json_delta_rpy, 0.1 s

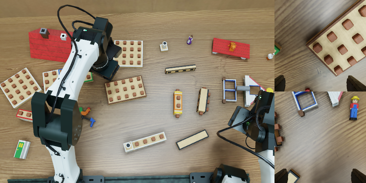R 189 -318 172, 37 -20 -91, -49 -87 0, 64. L 388 143 118, 1 -4 -100, -49 -87 3, 60. Camera 34 36 906, 34 -1 -94, -3 -100 0

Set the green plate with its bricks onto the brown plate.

{"right": {"grip": 0.70}, "left": {"position": {"x": 1.9, "y": 10.2, "z": -5.4}, "rotation": {"roll": -0.5, "pitch": 1.6, "yaw": 6.7}, "grip": 0.66}}
